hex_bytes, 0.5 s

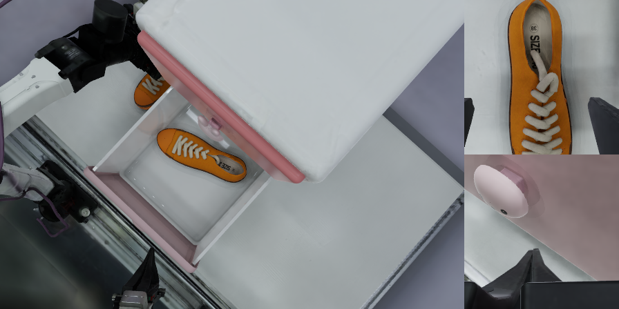R -185 682 -184, 8 17 98, 100 -1 -8, 0. L -187 720 306, 50 71 50, 73 -3 -69, 86. Camera 870, 0 100 6, 100 0 0

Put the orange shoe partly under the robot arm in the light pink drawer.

800800800800800800FFF7D581186C8257E67DE08E
